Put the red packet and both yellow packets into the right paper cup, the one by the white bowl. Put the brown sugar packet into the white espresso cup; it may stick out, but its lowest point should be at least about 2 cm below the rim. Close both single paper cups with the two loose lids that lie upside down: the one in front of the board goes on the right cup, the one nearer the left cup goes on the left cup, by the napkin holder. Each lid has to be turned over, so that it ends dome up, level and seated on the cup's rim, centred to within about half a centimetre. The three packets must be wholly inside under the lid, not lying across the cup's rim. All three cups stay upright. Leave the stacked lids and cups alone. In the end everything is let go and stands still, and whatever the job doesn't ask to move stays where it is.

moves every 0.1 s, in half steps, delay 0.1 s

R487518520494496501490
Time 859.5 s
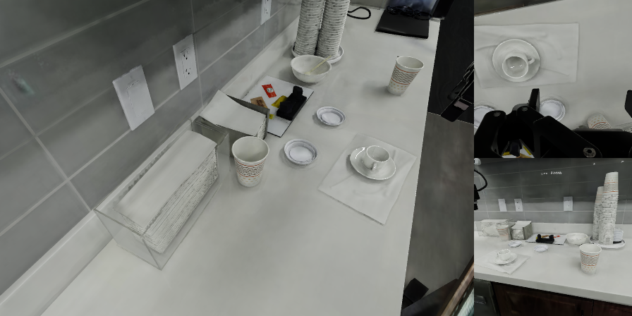C548 R594577342482598497437486424087e693506262

R473536538489494505490
R465546550487492505493
R455554559483490506491
R448556563481488507490
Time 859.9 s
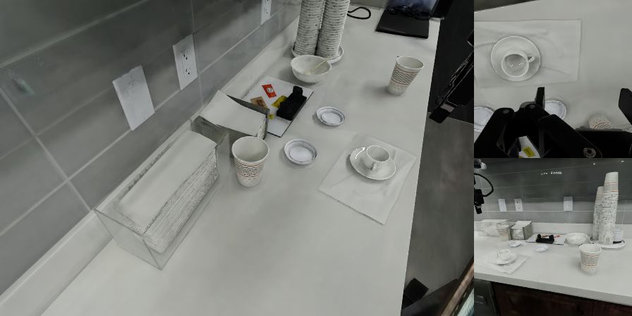C548 R592582347481598494438483423077e689503267

R447546561481488507490
R444546564481488507488
R441546569479488507491
R444542566482488509493
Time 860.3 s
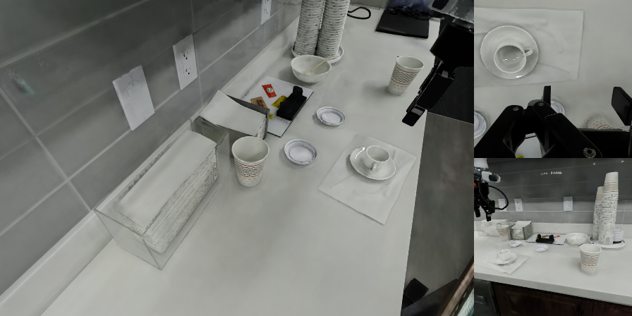C548 R587590354479597485442475422061e680497278

R444546570482488509491
R442550573484488508490
R445546570485488508493
R442548573484488508490
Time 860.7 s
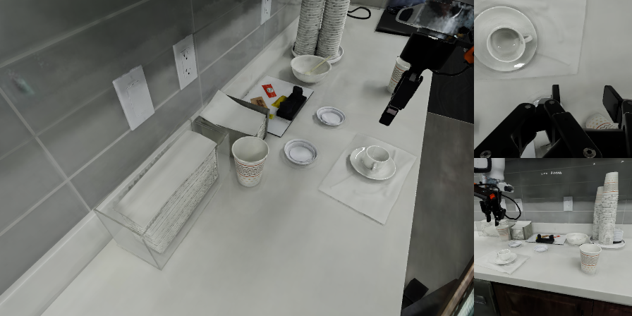C548 R581598362477594475446466422048e668494291

R441550575484488508490
R446546572483488506493
R446550572483486506491
R444550572481486507491
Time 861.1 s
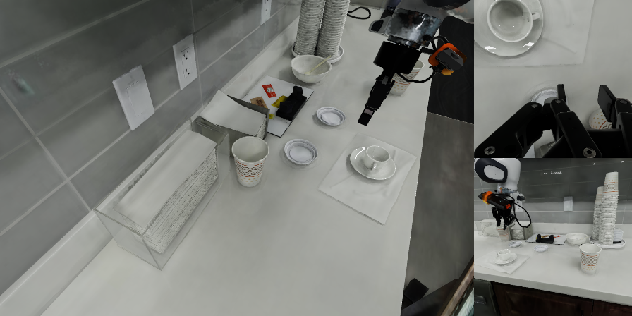C548 R575605371475591468451459423038e655494303

R447544567483486506491
R448548571481486507494
R446550573481486507500
R452546572484488508500
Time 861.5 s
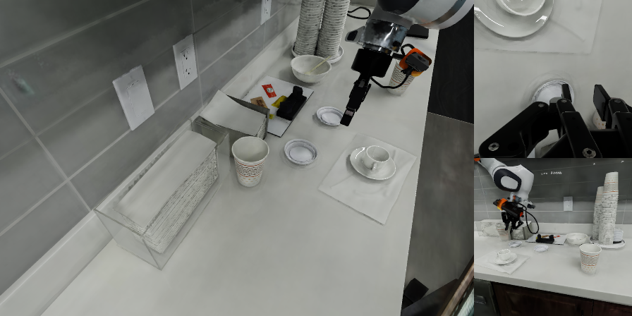C548 R568613378475588459456452424027e641499314

R451550576482488509500
R453548574482488509500
R454544570484488508500
R462530555487490507500
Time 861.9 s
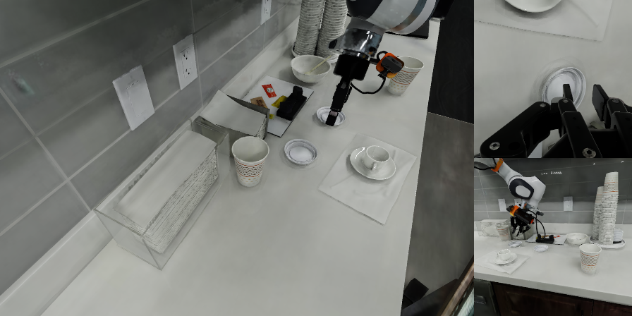C548 R563621387474584452460445426026e629507325

R462524547489492507500
R465516540490492509500
R468512537490492509500
R472510534490494509500
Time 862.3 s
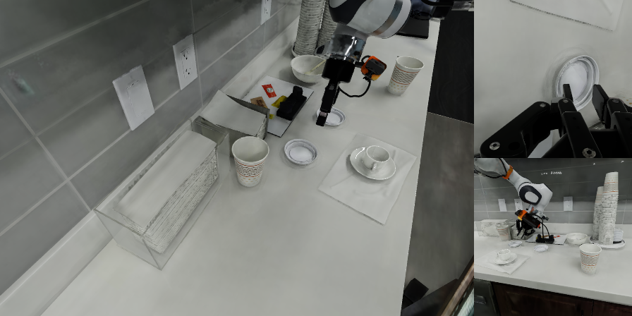C548 R559626392475581447463441428026e623515333

R475510531492494508500
R478508526492494508500
R479506524493494506500
R479504522493496506500
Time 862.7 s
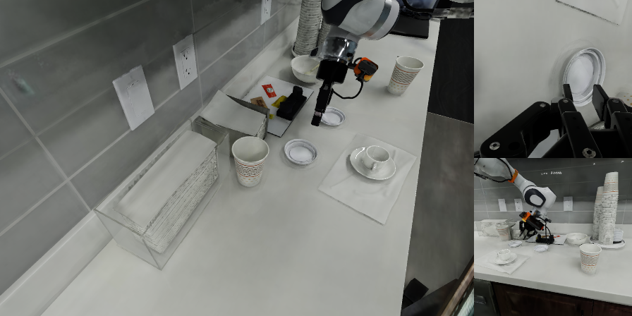C548 R557629395475579444465439429026e621520338

R479502522494496508500
R482500519494496508500
R486496516496498507500
R488492511496498507500
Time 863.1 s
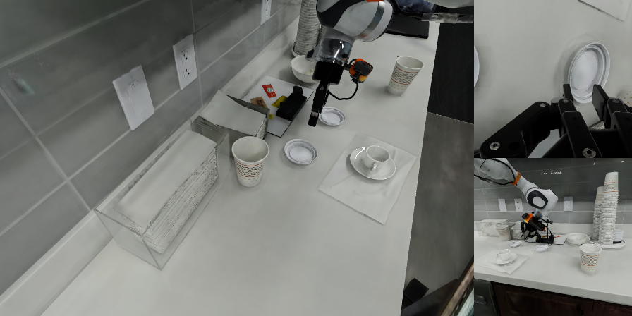C548 R556631397475578443466438430026e619523340

R490490509495498505500
R489488507495498505500
R489490507497498505500
R491492506
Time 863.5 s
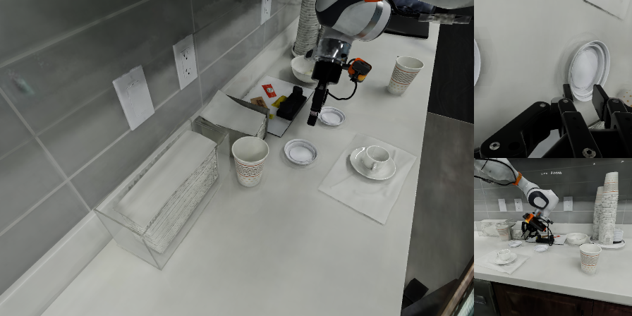C548 R555630398475577442467437430026e619524341

R495496503
hold
hold
hold
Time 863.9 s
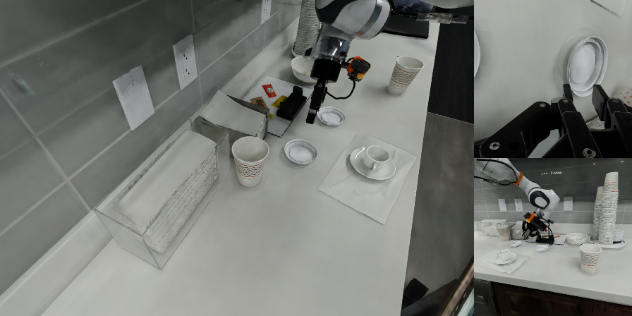C548 R554630399474577441468436430026e619525342

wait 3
R497520486
R492540475
R492540475
R493550473
R493550473
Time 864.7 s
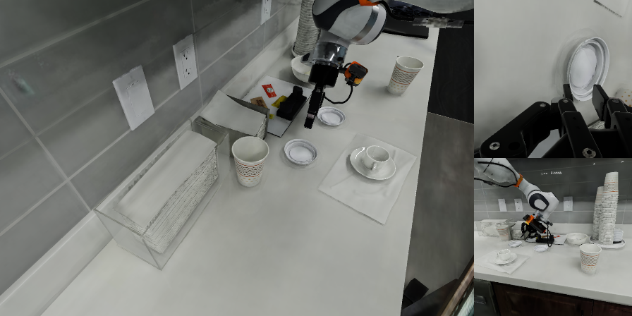C548 R553633396474576440469435431026e618526342

R493548473
R494536477
R497530478
R497526480
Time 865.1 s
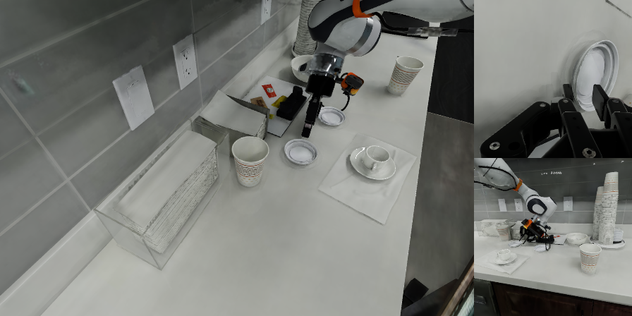C548 R552639393474575439469434431026e617527343

R498520484
R498518486
R499518488
R499520488
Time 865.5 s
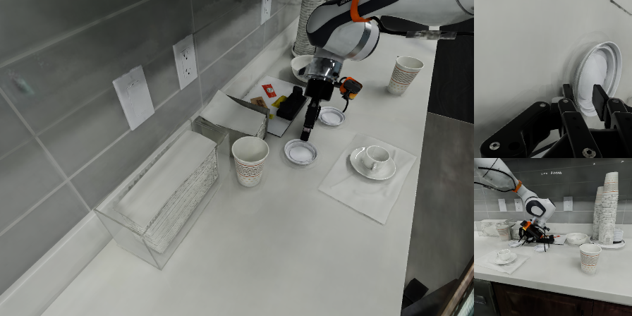C548 R551641392474575439469434431026e616527342

R499522490
R499524490504502501490
R499524490504502501490
R502522491504502499484
